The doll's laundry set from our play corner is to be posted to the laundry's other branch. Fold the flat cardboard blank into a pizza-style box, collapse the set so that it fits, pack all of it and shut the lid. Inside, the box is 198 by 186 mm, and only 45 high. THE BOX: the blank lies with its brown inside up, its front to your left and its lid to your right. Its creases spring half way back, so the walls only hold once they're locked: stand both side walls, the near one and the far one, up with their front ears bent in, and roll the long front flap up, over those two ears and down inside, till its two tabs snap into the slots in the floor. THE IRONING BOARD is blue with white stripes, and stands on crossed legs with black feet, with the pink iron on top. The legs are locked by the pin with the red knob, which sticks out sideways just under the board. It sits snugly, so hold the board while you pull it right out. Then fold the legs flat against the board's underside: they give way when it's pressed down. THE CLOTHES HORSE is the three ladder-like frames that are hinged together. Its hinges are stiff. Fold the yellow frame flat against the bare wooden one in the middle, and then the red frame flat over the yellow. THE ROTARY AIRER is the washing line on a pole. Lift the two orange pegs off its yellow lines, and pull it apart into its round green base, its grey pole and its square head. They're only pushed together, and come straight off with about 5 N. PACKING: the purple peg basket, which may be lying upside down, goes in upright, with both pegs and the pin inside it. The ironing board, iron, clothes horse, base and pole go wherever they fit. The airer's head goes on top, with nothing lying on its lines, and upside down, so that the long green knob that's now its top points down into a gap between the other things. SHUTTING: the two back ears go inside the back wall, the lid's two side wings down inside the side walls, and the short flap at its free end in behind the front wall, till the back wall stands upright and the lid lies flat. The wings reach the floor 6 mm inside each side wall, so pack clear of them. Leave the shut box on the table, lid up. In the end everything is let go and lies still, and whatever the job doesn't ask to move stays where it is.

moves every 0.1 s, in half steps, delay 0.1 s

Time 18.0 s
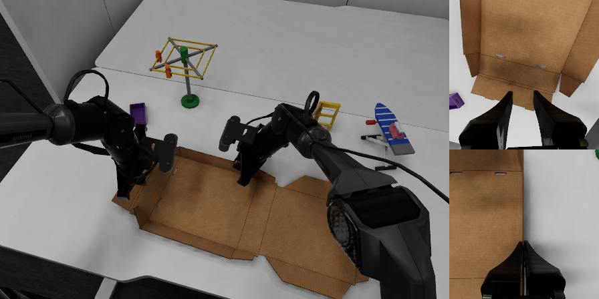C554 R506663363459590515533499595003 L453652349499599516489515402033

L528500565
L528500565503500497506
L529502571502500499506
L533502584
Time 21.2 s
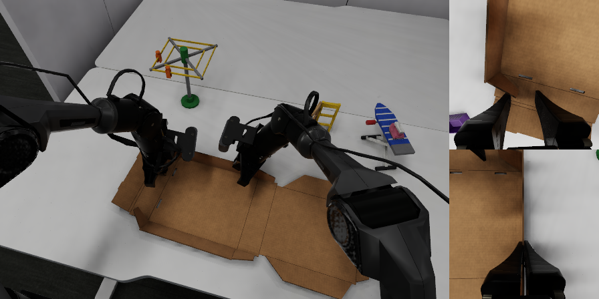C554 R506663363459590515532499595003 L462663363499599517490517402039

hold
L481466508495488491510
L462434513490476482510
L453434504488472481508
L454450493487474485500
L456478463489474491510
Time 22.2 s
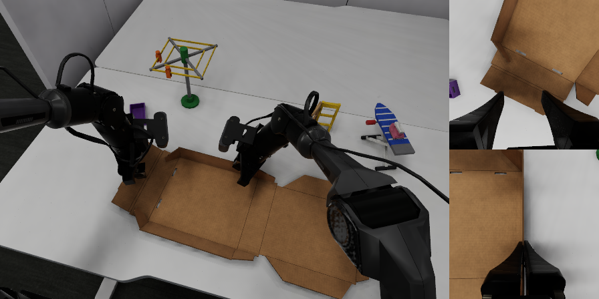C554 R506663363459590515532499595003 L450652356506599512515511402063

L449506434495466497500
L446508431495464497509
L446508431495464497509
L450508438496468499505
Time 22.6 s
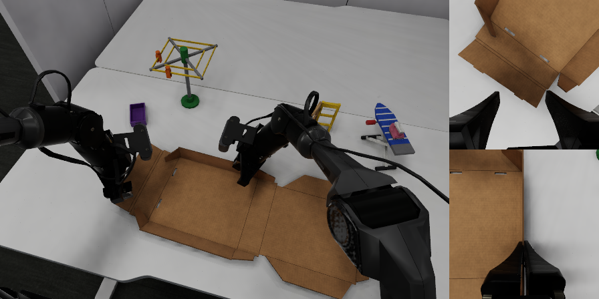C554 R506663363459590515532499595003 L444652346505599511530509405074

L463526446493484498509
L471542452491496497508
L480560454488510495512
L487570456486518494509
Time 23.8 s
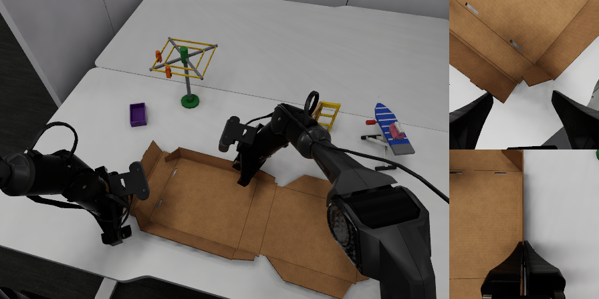C554 R506663363459590515532499595003 L444660329504599516534514407095

L540492480499510504500
L543494483499514504500
L523500485497496503500
L499506484494476500500
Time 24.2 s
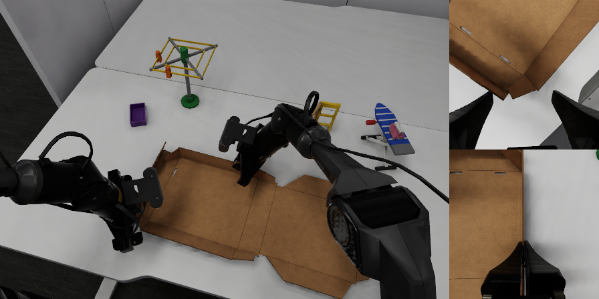C554 R506663363459590515532499595003 L451658326505598518529516406095

L483508484492460500500
L473510481490454501500
L468510478488454502500
L468510478490458501500
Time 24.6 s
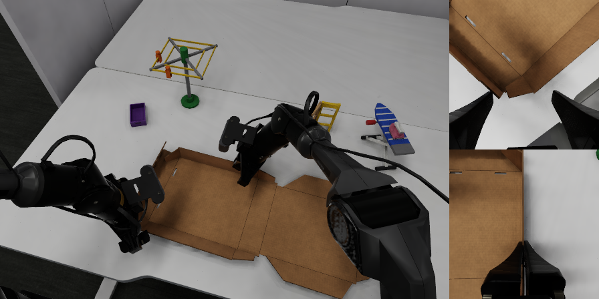C554 R506663363459590515532499595003 L451659325504598517547513413095

L473512481490468501500
L479516485490474501500
L484524490490484501500
L487528491490488501500
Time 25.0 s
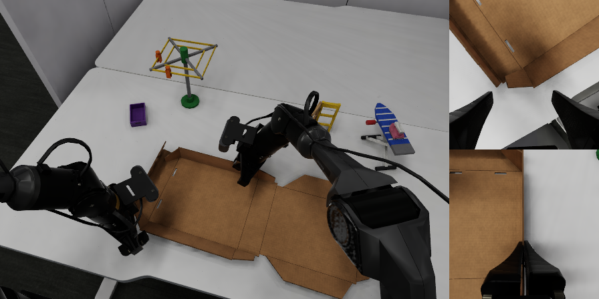C554 R506663363459590515532499595003 L448660323503599515560510420095

L491532492489492499500
L494530493491494498500
L494528495491496498500
L494526495491496498500
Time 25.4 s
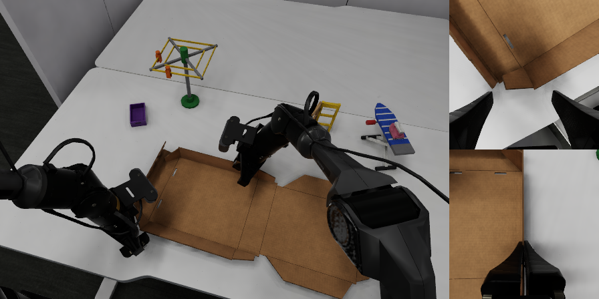C554 R506663363459590515532499595003 L448663322504599511563507422095

L494526495491496498500
L494524493494496500500
L492518494
L493512496
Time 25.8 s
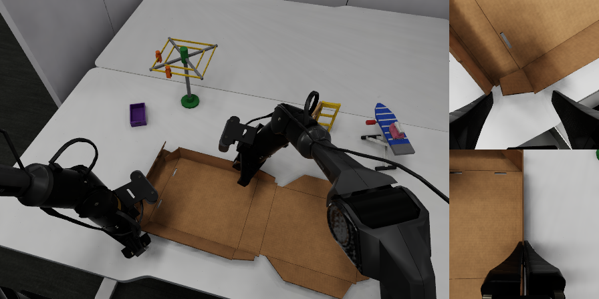C554 R506663363459590515532499595003 L448666322505599510563504423095

L493510496
L492510494
L493510496
L493506496
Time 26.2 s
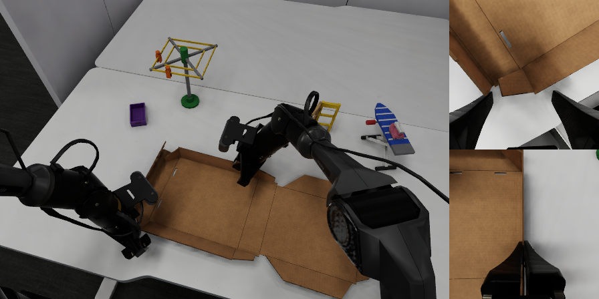C554 R506663363459590515532499595003 L448666322505599509563504423095

L495504497
hold
hold
hold
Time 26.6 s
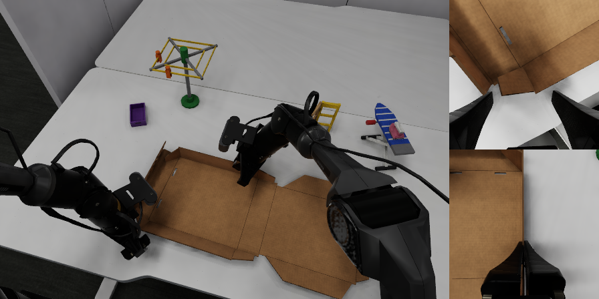C554 R506663363459590515532499595003 L447667322504600508565503424095

hold
L506496513501502502500
L510494526503502503500
L513492536
L514492540
R499500498506500498498 L509490531495502497500
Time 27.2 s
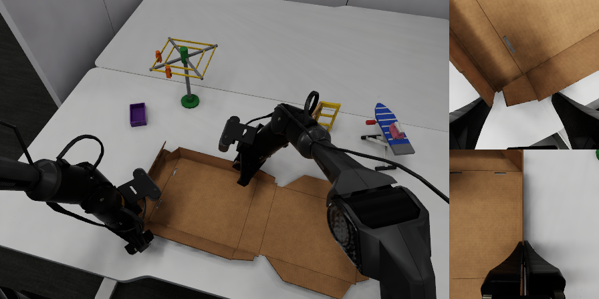C554 R506663363459590515532499595003 L449667325505599509564504424095

R499502498511500495498 L507488525489502493500
R498502494515500494498 L509486522486502488500
R498502494517498493498 L512484526485502486500
R498502494519496492498 L517484535487502485500
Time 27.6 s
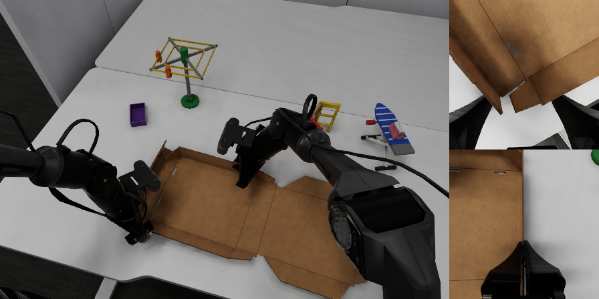C554 R506663363460590519534494594003 L449667328506600503564499423095

R498502494519496492498 L523482541489500484500
R498502494513494494498 L528482550492500488500
R499502496507494496498 L532484559499500490500
R499502496503494497498 L528486552504498493500
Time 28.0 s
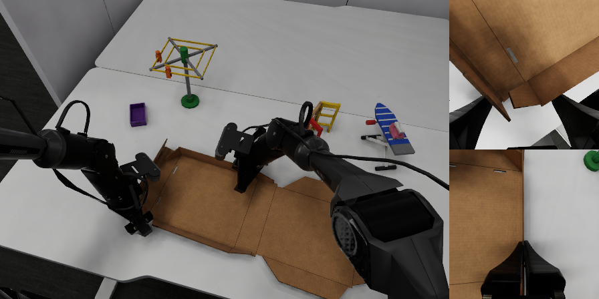C554 R506663363463589528535485593003 L450666332512599492561486422095

R499502496503494497498 L520488540507496494500
R498502494501494498498 L513490523505496496500
R498502494501494498498 L514492519503508497492
R498502494501494498498 L518490520506518498492
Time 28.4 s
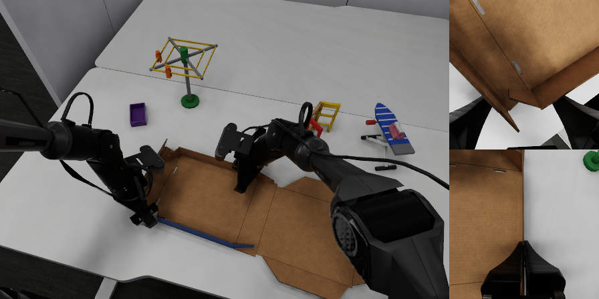C554 R506663363463589529535484592003 L452665335514599492561485422093

R499502496501494498498 L518488518511520501492
R499502496501494498498 L522484517516520506495
R497500497 L523482514523518508494
R497500497 L527478515528518508500
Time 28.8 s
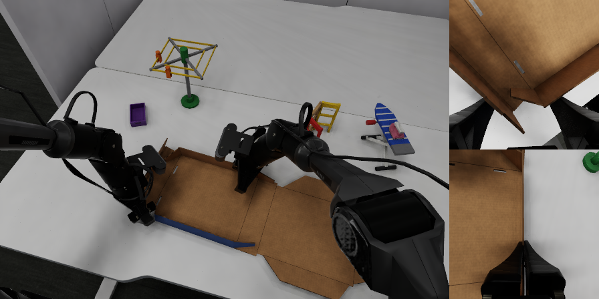C554 R506663363464588529534483593003 L452665336510599493557488418083

R496500495 L529478514529522508492
R496500495 L531478514531524507494
R496502495 L533480513530534503489
R496500495 L537482512528542502492
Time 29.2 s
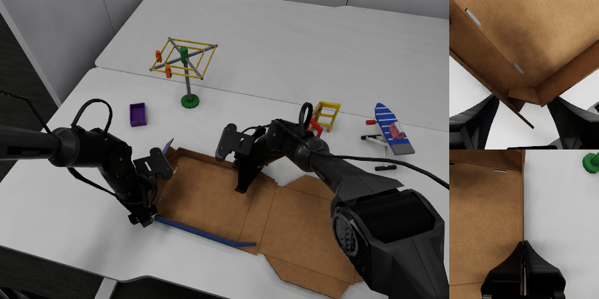C554 R506663363464588530533483593003 L453664336502600504548502412073

R497500497490498503498 L538484509520548498495
R498500499483498505498 L538486508515554495500
R498498501475498507498 L538488508511558495500
R499498498469498509498 L536490508508556493500
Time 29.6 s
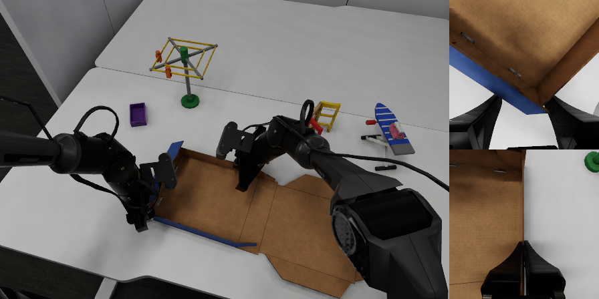C554 R506663364463589526533487594003 L454663336502599510526509404067

R499500496477500507498 L531490505507538494500
R496500495487500504498 L525490507505522494500
R496500493492500502498 L521490508505510494500
R496500495495500504498 L519490509505506494500
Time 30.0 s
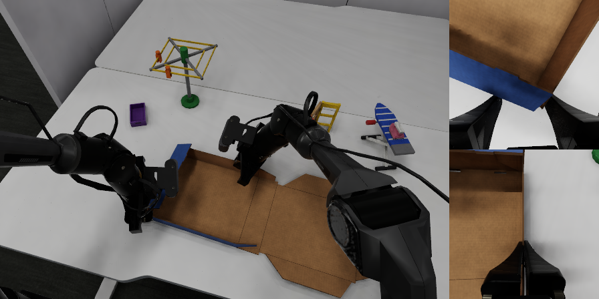C554 R506663364460590517532496594003 L456663336505599510508510401067

R496500495 L517490509505504494500
R498500494 L517490509505502494500
R496500495 L516490510505502496500
R496500495 L516490510505502496500
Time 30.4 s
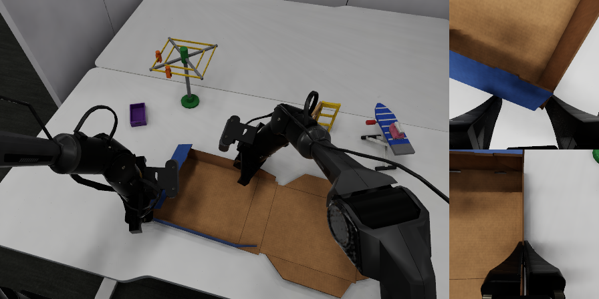C554 R506663364460590517532497595003 L457663336506599510506509401067

R496500495 L513492509
R497500497 L509492508
R497500497 L507494508
R497500497 L507494508
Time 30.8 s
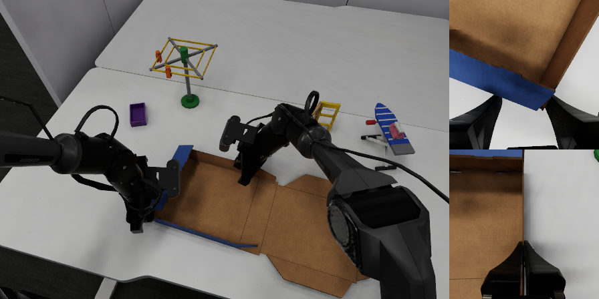C554 R507663364459590516532498595003 L458662336506599510506510401067

R497500497 L506494507
R497500497 L506494507
R497500497 L506496507
R497500497 L506496507
R497500497 L504496505
R495500497 L504498505
R495500497 L503498503
R495500497 L503498503
R497500497 L503498503
R497500497 L503498503
R498502499 L503498503
R498500499 L503498503
R495500497 L503498503
R497502497
R498500499
R495500497
R495500497 L501500502492506500506
R497502497 L497502505484514501506
R495500497 L494504502475520501507
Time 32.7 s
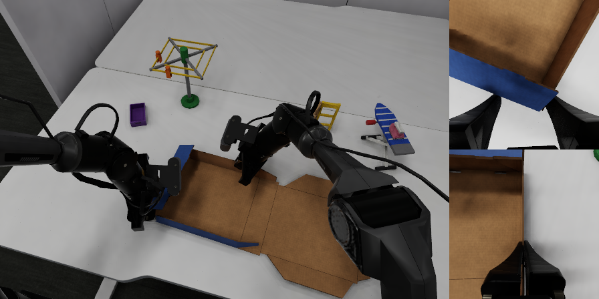C554 R507663364459590516533498595003 L458661337507599510504510401071

R493500498 L491510497470522503500
R493500498 L489512491466522504506
R491500497 L486514488464524505500
R491500497 L482514482464530505507
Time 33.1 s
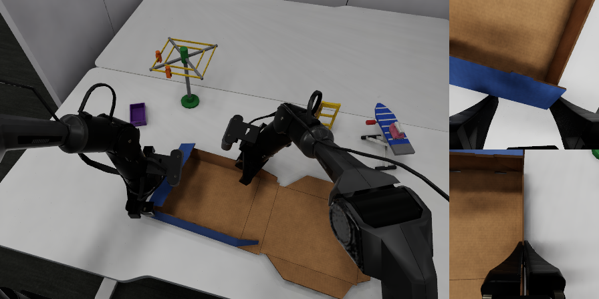C554 R508663364459590516534499594003 L459661341508600499493499400079

R491500497 L477514480464536505505
R491500497 L472514477466544504507
R489500497 L469514474466548504505
R488500495501494498498 L471512471468544503505
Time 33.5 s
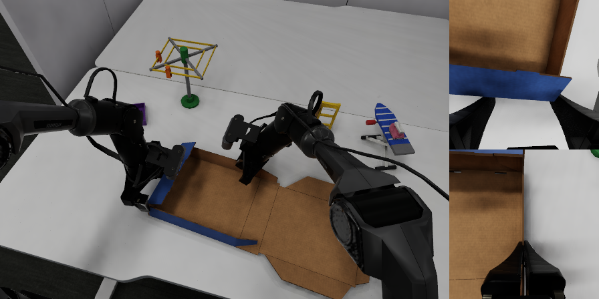C554 R508663364459590516536500593003 L458661343507599487475489404089

R488500495501492498498 L472510469468536505500
R488500495503492497498 L478502467468524503500
R489500497503494497498 L478494463461514503500
R489500499504494499498 L479494456459504502500
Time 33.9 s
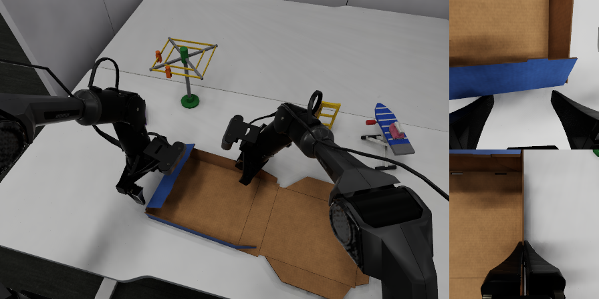C554 R507663364459590515535500594003 L457660347506598483458487410092

R492500500504494499498 L482498453461496501500
R492500502 L489504455461478501495
R495500504 L496508459461466501495
R495500504 L498510459459456502490
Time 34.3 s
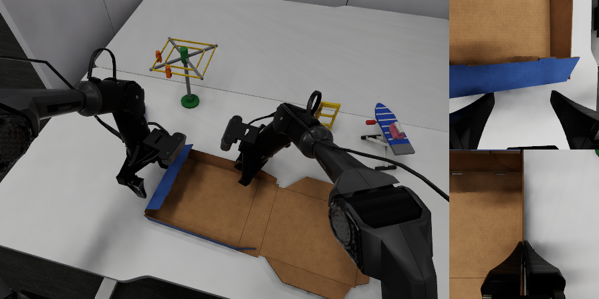C554 R507663363459590514534500594003 L458658350510597478462483409089

R495500504 L497512455457452504492
R495500504 L494514452457452504489
R495500504 L493516450458452506492
R495500504 L492524452463450509489
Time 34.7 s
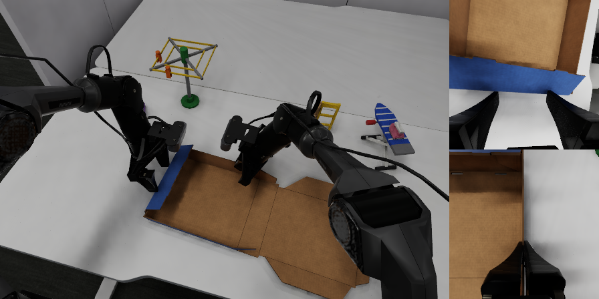C554 R507663363459590514534500594003 L461657352517595475481478404077

R495500504 L493530454467448510493
R497500503 L490534453470448511490
R497500503 L491538455474446510492
R497500503 L490538459477446513489
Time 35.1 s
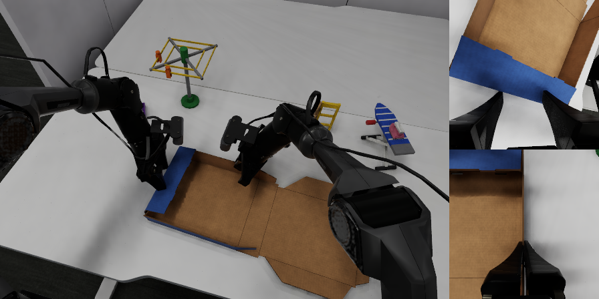C554 R507663363459590514534500594003 L463658352524594476510473404062

R497500505 L489540462479448515492
R497500505 L487540462478450517488
R497500505 L486542460479450519491
R497500505 L485540458479452519491
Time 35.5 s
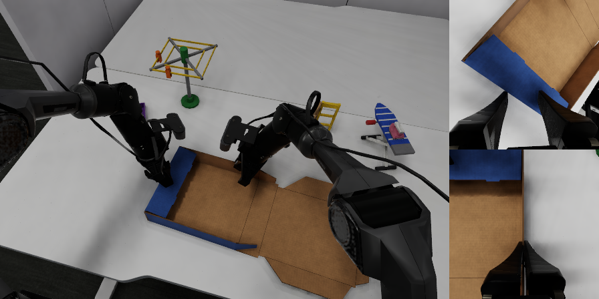C554 R506663363459590514533500594003 L465659353526595484539474412047

R499500504 L485538456480454518495
R499500504 L484534455480454516494
R499500504 L482532453480454516495
R499500504 L481530451480454516494
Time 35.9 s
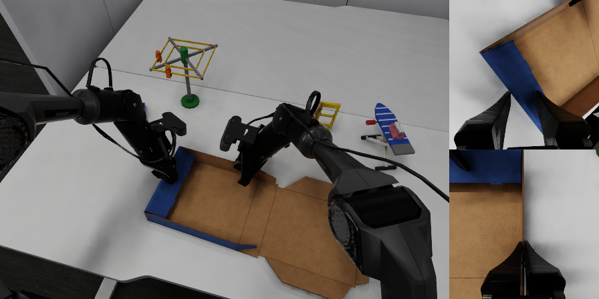C554 R506663363459590514533500594003 L466661355525597492563478426038

R499500504 L481530451480454516500
R499500504 L481530451480452516494
R499500504 L481530451480452516495
R499500504 L481530449479468515500
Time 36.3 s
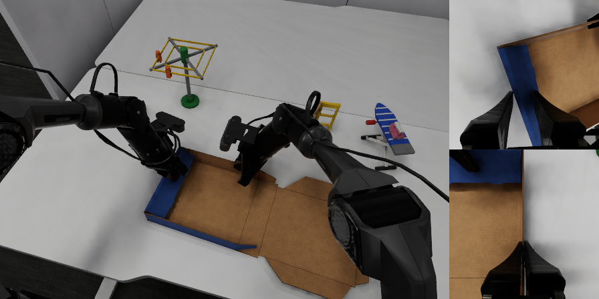C554 R506663363459590514533500594003 L467661356522597500581482445031

R499500504 L480528447479484513500
R499500504 L478528446478496511500
R499500504 L477530444478500509500
R499500504 L478528446478502509500
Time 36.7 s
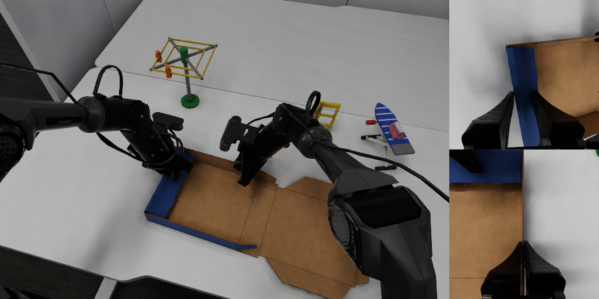C554 R506663363459590514533500594003 L467661357521598503587483454030

R499500504 L476528447478502509500
R499500504 L478528448478502509500
R499500504 L480526454479502508500
R502500506 L484522459481502508500
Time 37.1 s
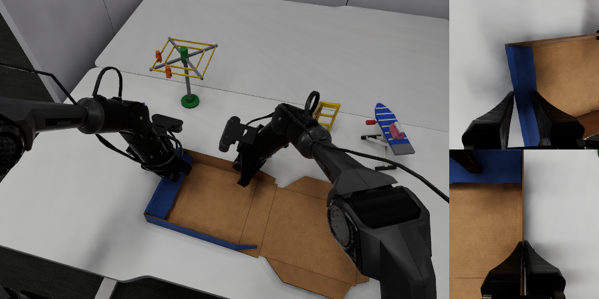C554 R506663363459590514532500595003 L466662355520598502588483455030

R504500505 L485520463483502507500
R504500507 L486516469485502506500
R507500508502506499498 L491512478490500503500
R512500511500508500498 L495508489
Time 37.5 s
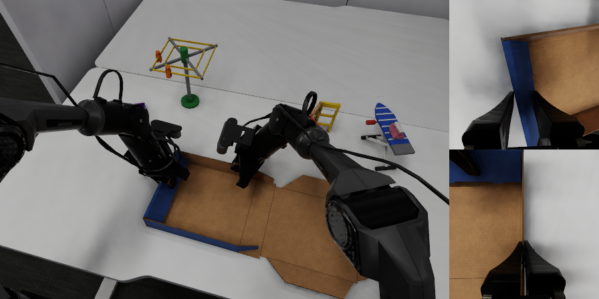C554 R505663362458590513529499596003 L465663351518598496588483455030

R512500513500510500498
R514500512500510500498
R514500512500510500498
R512500513500510500498
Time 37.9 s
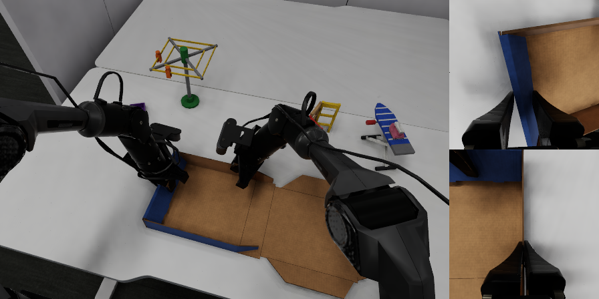C554 R504663362458590513528499596003 L464664350517598495588482456030

R512500513500510500498
R512498513500510500498
R512500511500508500498
R511500509500506500498
R509500510
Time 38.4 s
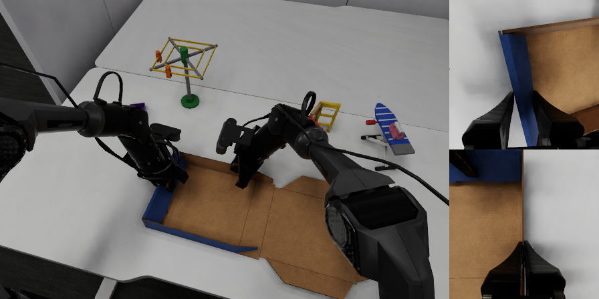C554 R504663361458590512529500596003 L464664350517598494588482455030

R507500508
R506500507
R506500507
R506500507
R504500507
R504500507
R504500507
R504500505
R504500505
R504500505
R504500505
R504500505 L501502502503492510495
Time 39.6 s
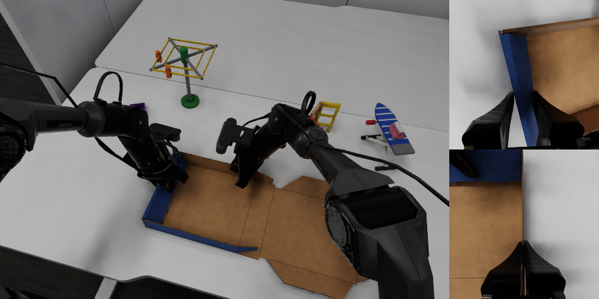C554 R504663361459590512529501596003 L464664350517598494588482455030

R504500505 L498506501508484519495
R504500505 L498508501510478526492
R504500505 L500508500513478530494
R504500505 L497504505508486521485
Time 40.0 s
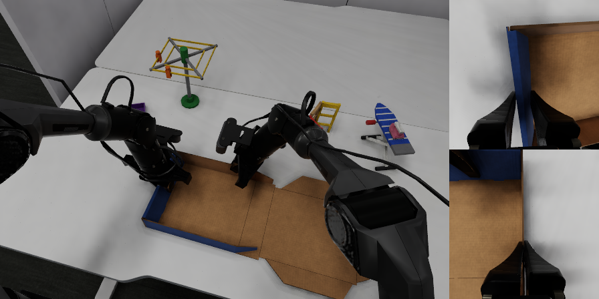C554 R504663361459590512530501595003 L463665350508600499593492464023

R504500505 L495500510505494511487
R504500505 L498498509503500503494
R504500505 L502498508502504501489
R504500505 L504498507502506501489
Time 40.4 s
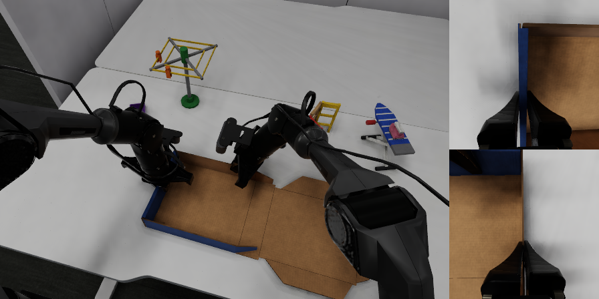C554 R504663361459590512530501595003 L462666351502600502596499471010

R504500505 L506498507502506501493
R504500505 L506498507502506501493
R504500505 L506498507502506501493
R504500505 L506498505502506501493
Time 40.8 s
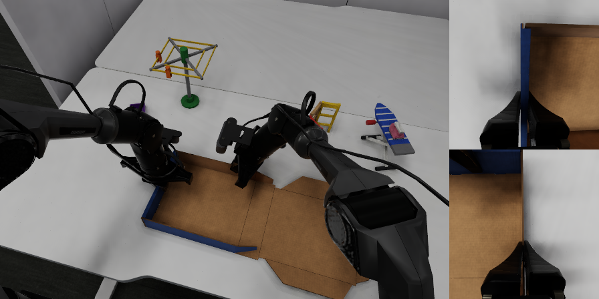C554 R504663361459590512531501595003 L462666351501600502596499471008

R504500505 L506498505
R504500505 L505498503
R504500505 L505498503
R504500505 L504498501
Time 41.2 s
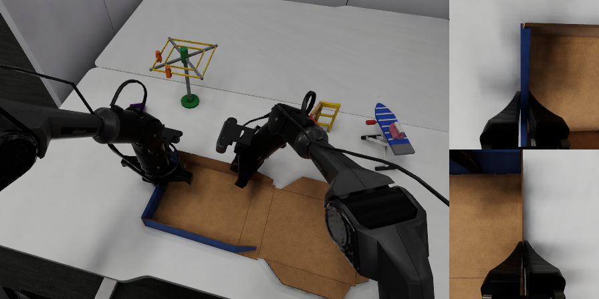C554 R504663361459590512531501595003 L462666351501600502595500470008

R504500505 L504498501
R504500505
R504500505
R504500505
R504500505
R504500505
R504500505
R504500505
R501500504 L500500500
R499500502
R499500502504498499534
R499500502504498499534
R499494502506494498523 L494500502
R495470504511488501505 L486500508500488500493
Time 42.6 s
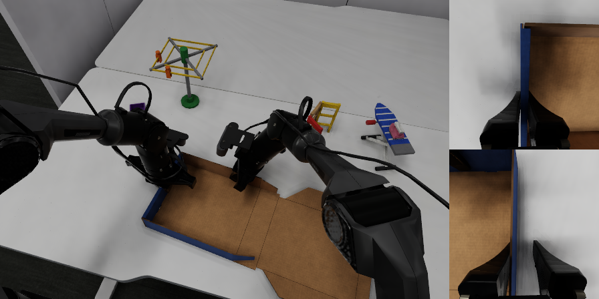C554 R505668361460591511537505593033 L464666350501600502592500462008

R493458506513484502500 L480500510499482498493
R493460506513486500500 L482500510500482500493
R493466504511488501500 L484500509500486500493
R494478502507492502500 L487500506500488500493
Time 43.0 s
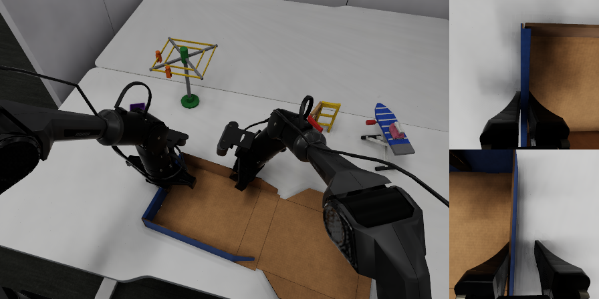C554 R505666362460591513534502594035 L464666350501600502593500464008

R496490499502494501500 L491500505500494500493
R525498484499496496500 L494500502
R555500473495498491500 L496500501
R578500466495500489500
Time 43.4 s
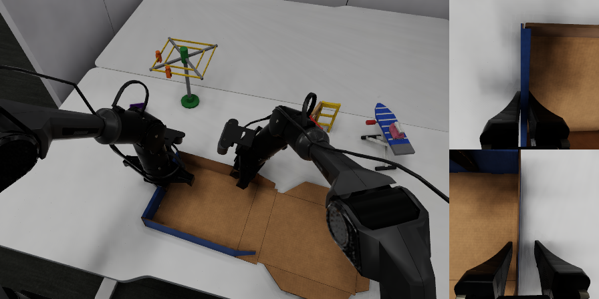C554 R505664362459590514532500595035 L463666351501600502594500467008

R563502475495500491500
R562504471498500492500
R566506462498498492500
R576508454498498492500
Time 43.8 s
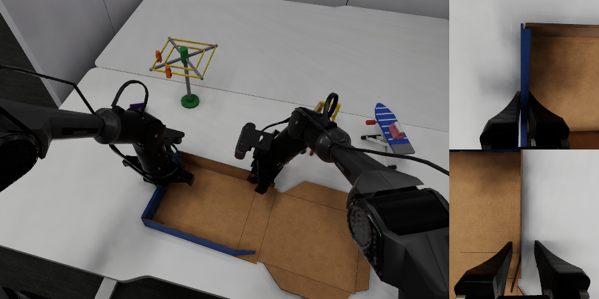C554 R517662356463592511532501595035 L463666351501600502595500468008

R558506472
R540506480
R526506482
R507506475
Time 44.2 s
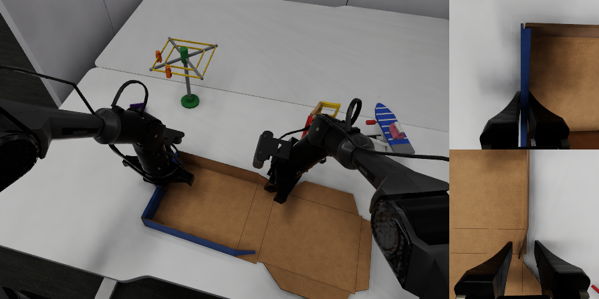C554 R525662351465593511531501595035 L463666351501600502595500468008

R494506473
R478504469500502500495
R467504468500502500495
R454504472
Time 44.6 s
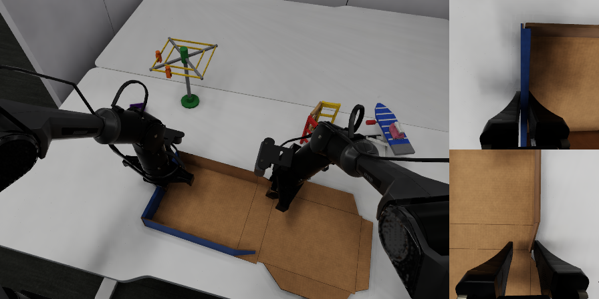C554 R525663346466593511531500595032 L462666351501600502595500468008

R448504478
R462504486
R479504492
R515490495
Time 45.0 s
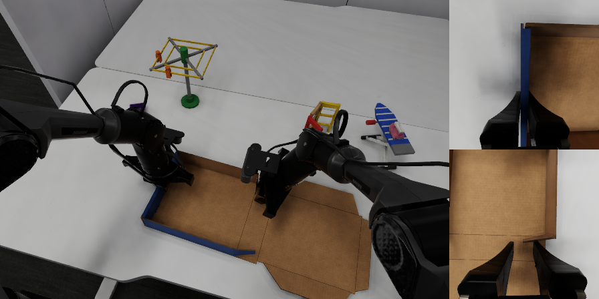C554 R519663343466593511530500595031 L462666351501600502595500468008

R542476500
R536476495
R526486490
R499492461
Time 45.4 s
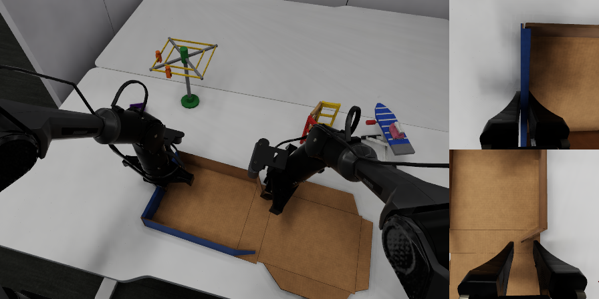C554 R523659345465593513532498595031 L462666351501600502595500468008

R482494432
R480496433
R474494433498500501509
R473494431500502500509
